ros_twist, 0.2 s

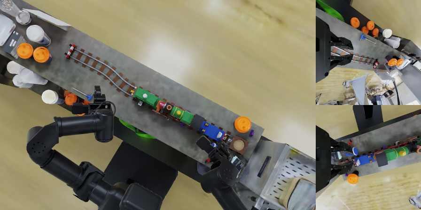R 448 -205 187, 25 0 -97, 94 -22 25, 29. L 368 476 138, 31 55 -77, 79 31 53, 18. Camera 389 102 1438, 6 4 -100, 52 -85 0

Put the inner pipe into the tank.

right_twist: {linear: {x: -0.002, y: 0.002, z: -0.003}, angular: {x: 0.01, y: 0.00, z: 0.01}}
right_gripper: {position: 0.030}
left_twist: {linear: {x: -0.080, y: 0.120, z: -0.171}, angular: {x: 0.07, y: 0.14, z: -0.33}}
left_gripper: {position: 0.017}
